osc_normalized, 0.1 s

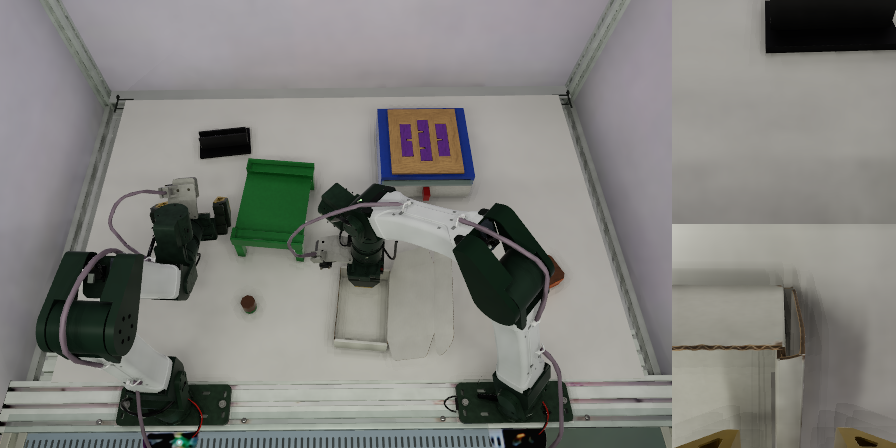R 250 -46 28, 1 0 -100, 100 -9 1, 29. L 388 303 68, 91 6 -41, 8 -100 2, 93. Camera -168 6 954, 50 0 -87, -1 -100 -1

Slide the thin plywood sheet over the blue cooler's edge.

[0.000, 0.000, 0.000, 0.000, 0.000, 0.000, 0.49, 0.000, 0.000, 0.000, 0.000, 0.000, 0.000, -1.00]
